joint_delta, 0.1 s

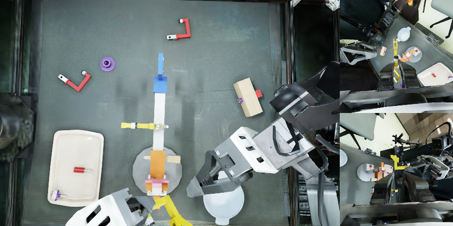R joints -10 -17 12 56 61 -130, -91 -62 374, -63 63 -46, 3 61 79, 26. L joints -22 -1 -17 16 70 27, -120 16 364, 1 -64 -77, -63 59 -49, 10. Camera -3 -2 699, 7 -5 -100, 0 -100 5

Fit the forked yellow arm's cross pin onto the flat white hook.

R473465498507536497501 L500500500500501500490
